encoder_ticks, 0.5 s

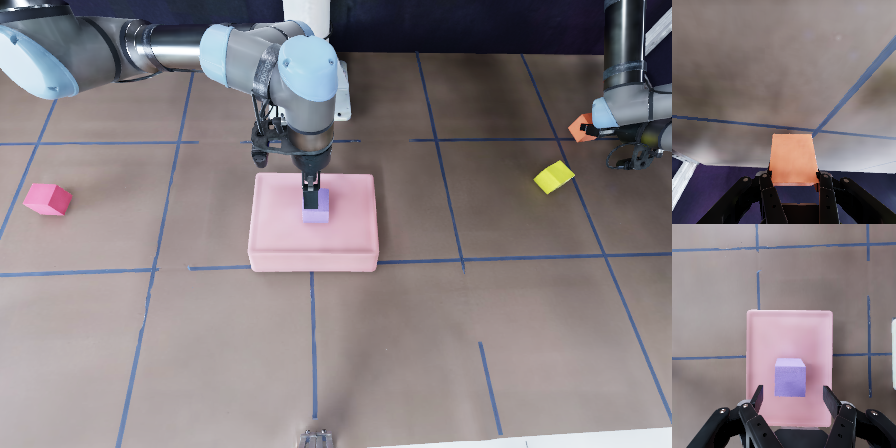R joints 36 -32 86 -106 114 154, 498 -1 208, 0 -1 -100, -100 4 0, 88. L joints -70 -84 -77 -57 -142 20, 217 855 71, -73 -12 -67, 16 -99 0, 54. Camera 857 1 807, -41 7 -91, 6 100 5
2462,1687,3025,837,3342,3801,88,1248,1087,1173,1397,429,2274,54

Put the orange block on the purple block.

2466,1692,3032,826,3344,3798,87,1243,1089,1167,1405,433,2278,13
